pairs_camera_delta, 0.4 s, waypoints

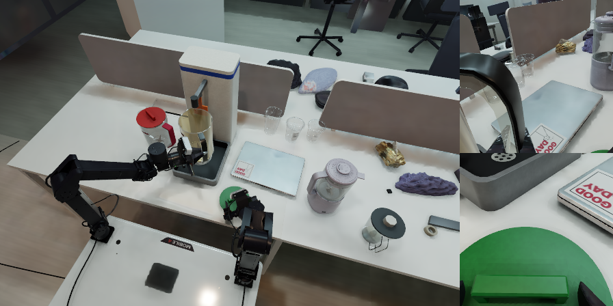R 25 210 1126, -38 -41 83, 91 -32 26, 87. L -102 -6 1005, 92 -27 27, 37 82 -44, 11. Camera 1056, 1 -60 -80

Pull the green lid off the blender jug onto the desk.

R: position x=+0 y=+0 z=+0 grip=+1 | L: position x=+3 y=-18 z=+6 rotation rx=+0.4 ry=+0.1 rz=-1.3 grip=-11
